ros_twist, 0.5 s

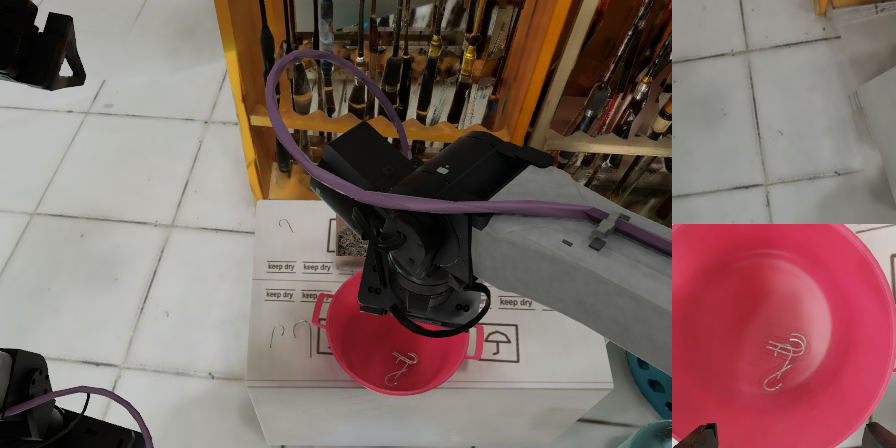R 208 -51 168, 29 -1 -96, 4 -100 2, 45. L 275 362 313, 48 2 -88, 2 -100 -2, 90. Camera -73 -47 676, 56 16 -82, 27 -96 0

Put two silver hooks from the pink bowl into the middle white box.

right_twist: {linear: {x: -0.002, y: 0.007, z: -0.011}, angular: {x: 0.01, y: 0.00, z: 0.01}}
right_gripper: {position: 0.044}
left_twist: {linear: {x: 0.000, y: 0.000, z: 0.000}, angular: {x: 0.00, y: 0.00, z: 0.00}}
left_gripper: {position: 0.090}
